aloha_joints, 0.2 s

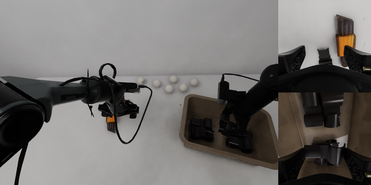R joints -2 96 -55 15 50 -80, 297 -264 103, 4 18 -98, -93 36 3, 80. L joints -28 114 -68 8 34 -32, 363 109 59, 26 -2 -96, 9 100 0, 76. Camera 17 31 586, 66 1 -75, 0 -100 -2
[-0.493, 1.995, -1.183, 0.135, 0.588, -0.550, 0.76, -0.029, 1.684, -0.952, 0.256, 0.873, -1.392, 0.80]

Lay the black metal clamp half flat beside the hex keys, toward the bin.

[-0.450, 1.913, -1.098, -0.152, 0.631, -0.075, 0.80, 0.129, 1.705, -1.109, 0.262, 0.982, -0.964, 0.69]
